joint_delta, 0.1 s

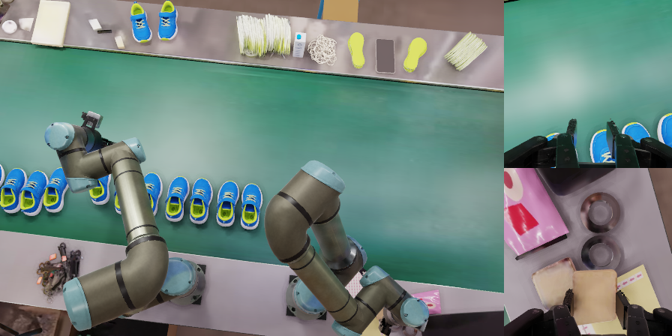R joints -37 -116 154 -128 -90 -198, -25 -472 42, 1 0 -100, -95 31 -1, 47. L joints 118 -95 115 -125 -103 -138, 399 509 229, 33 -9 -94, -26 -97 0, 35. Camera -132 -39 1714, 32 4 -95, 12 -99 0

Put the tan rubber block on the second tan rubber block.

R538517495488500462460 L500500500500500500501
